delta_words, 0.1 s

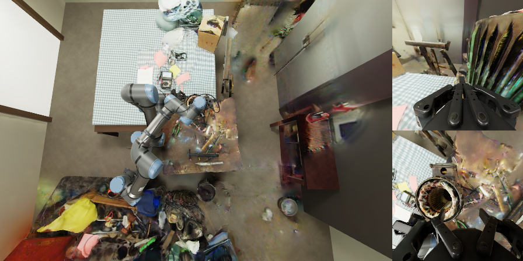R 23 1136 331, 1 99 11, 48 10 -87, 87. L -73 1308 519, 94 31 15, 16 0 -99, 1. Camera 1391, 0 99 15, 100 0 0

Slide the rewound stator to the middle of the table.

R down 2 away 4 tipaway 0 L tipaway 0 close 1
